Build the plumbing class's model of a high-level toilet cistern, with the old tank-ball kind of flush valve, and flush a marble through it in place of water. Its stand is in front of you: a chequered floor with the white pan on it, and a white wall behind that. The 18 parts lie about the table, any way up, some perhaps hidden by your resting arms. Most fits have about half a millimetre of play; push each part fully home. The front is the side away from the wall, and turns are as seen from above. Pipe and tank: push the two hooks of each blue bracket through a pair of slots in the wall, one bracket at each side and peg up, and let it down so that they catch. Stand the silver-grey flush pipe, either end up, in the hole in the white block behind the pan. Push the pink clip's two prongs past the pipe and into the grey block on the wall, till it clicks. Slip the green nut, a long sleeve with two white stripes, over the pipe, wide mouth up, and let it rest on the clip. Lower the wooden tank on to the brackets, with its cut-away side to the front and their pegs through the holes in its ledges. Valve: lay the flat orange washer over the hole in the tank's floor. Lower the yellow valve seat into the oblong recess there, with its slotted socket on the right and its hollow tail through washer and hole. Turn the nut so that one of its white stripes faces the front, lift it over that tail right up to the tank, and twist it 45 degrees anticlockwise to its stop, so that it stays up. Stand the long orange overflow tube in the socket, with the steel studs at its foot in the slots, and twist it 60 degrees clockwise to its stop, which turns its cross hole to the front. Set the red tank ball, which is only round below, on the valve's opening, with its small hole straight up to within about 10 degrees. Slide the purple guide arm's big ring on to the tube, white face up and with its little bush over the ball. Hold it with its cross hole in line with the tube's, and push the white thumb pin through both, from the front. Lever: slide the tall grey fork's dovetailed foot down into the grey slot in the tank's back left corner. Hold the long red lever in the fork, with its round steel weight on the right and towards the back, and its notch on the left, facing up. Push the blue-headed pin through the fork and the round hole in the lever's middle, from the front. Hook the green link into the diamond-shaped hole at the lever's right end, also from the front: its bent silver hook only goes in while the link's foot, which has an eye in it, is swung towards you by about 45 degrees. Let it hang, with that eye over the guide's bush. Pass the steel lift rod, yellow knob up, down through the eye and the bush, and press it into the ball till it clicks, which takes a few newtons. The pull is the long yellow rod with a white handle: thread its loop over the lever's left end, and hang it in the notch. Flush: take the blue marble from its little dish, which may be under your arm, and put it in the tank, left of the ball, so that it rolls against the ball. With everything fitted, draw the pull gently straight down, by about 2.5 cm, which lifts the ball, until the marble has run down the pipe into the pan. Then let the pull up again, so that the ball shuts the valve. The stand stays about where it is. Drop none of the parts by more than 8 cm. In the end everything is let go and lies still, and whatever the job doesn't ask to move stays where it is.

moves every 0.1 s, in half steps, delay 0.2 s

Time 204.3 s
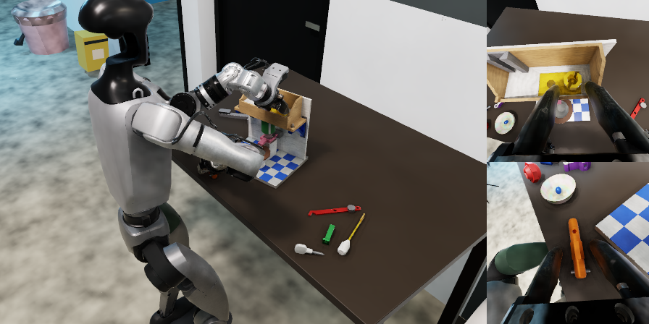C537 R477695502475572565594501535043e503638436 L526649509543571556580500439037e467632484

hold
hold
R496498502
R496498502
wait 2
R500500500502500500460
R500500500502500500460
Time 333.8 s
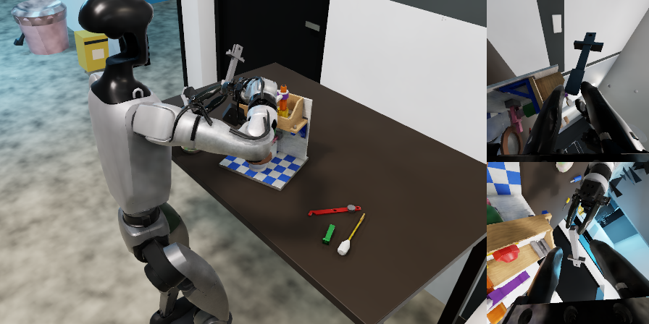C537 R495637512468542585411456488042e508621430 L489645528584451522456414475023e418668487

hold
hold
hold
hold
R497508514
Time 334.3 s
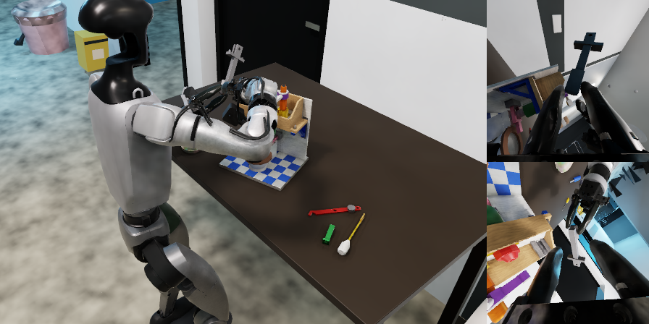C537 R495636512467541585411455488042e508621430 L489645528584451522456414475023e418668487

R491512528
R488518539
R490520538
R490518535
R491516528
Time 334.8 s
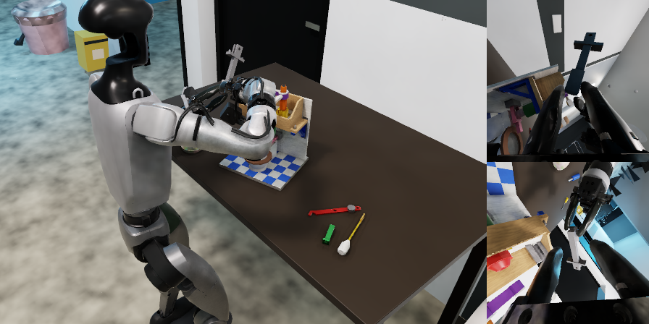C537 R493638516467541585412454488042e508622434 L489645528584451522456414475023e418668487

R495512522
R497508516
R498504510
R496502506
